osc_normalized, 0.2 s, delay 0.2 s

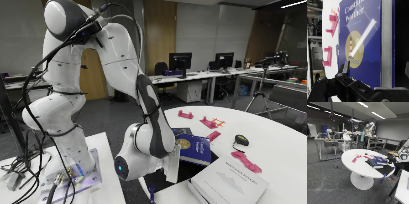R 443 -188 86, 83 32 -46, -36 -34 -87, 87. Camera 130 -607 563, 41 84 -36, 89 -45 -3

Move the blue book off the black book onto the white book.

[0.080, 0.032, -0.024, 0.044, -0.050, 0.001, -1.00]
